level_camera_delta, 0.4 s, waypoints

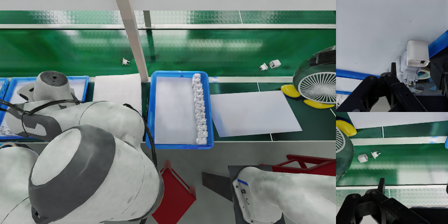R 445 327 266, -1 88 48, -100 -2 2, 87. L -576 642 190, -64 74 -19, 35 6 -94, 53. Camera 725, 0 94 34, 100 0 0

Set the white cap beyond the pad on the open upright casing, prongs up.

L537500544521491483494
